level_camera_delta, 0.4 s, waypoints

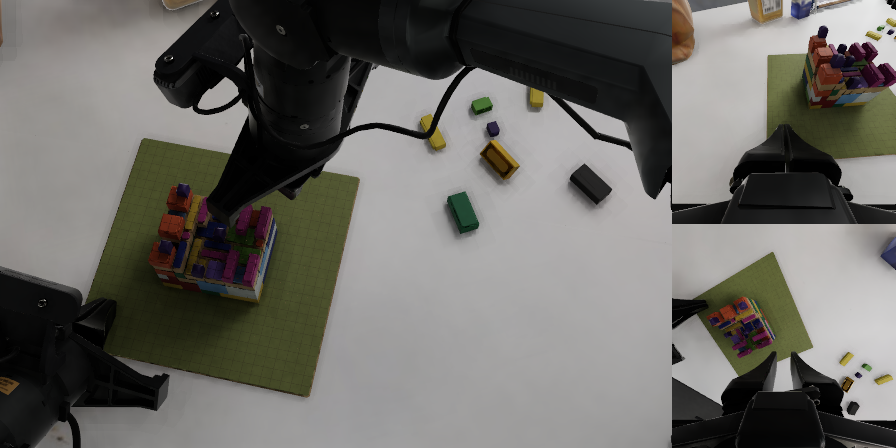R -46 596 302, -8 100 1, 62 4 79, 18. L -201 674 218, 21 68 71, 96 0 -29, 0. Camera 688, -2 92 40, 100 2 0

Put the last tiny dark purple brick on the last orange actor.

R649534579497559492501 L499506496496500501500
